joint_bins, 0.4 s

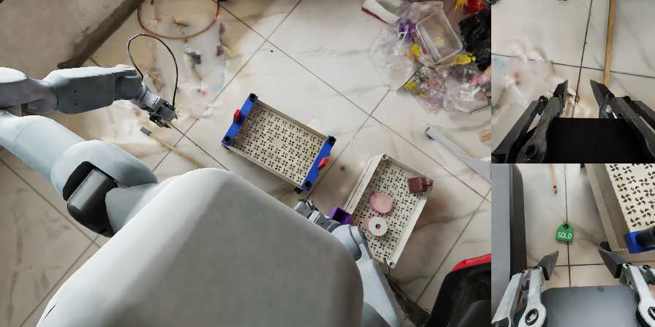R joints -80 35 -6 111 -6 -21 -37, 184 -131 110, 7 49 -87, 99 -14 0, 79. L joints 69 -11 14 -84 -4 -10 38, 230 449 93, 3 -29 -96, -100 -3 -2, 43. Camera 91 18 1181, 14 8 -99, 52 -85 0

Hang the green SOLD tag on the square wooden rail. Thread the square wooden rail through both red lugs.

134 163 101 127 94 75 138 201 142 139 135 126 137 136 107 105
